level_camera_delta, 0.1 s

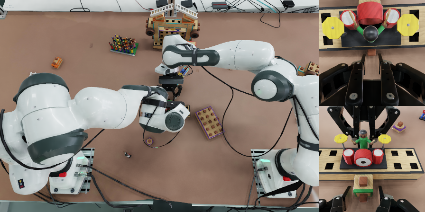R 47 1016 379, -2 72 -69, -100 -3 0, 50. L 52 1018 263, 0 97 26, 100 0 -1, 24. Camera 1044, -1 95 33, 100 1 0

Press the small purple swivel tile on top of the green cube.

R502497494500500500500 L498499502499499500505
